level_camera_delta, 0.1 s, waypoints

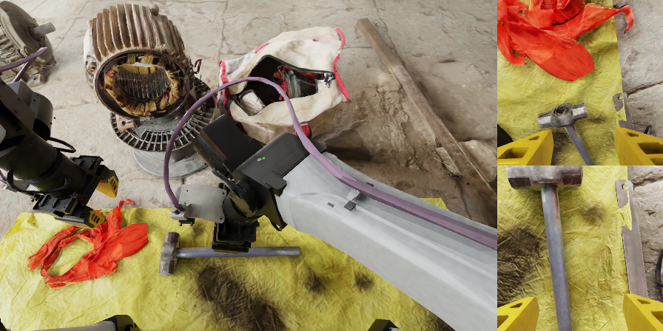R -46 453 151, -35 94 5, 3 -4 100, 56. L -267 434 179, 17 98 -4, 19 1 98, 42. Camera 584, -1 86 52, 100 1 0

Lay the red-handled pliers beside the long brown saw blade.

R557468502495494498505 L501500500500499499501
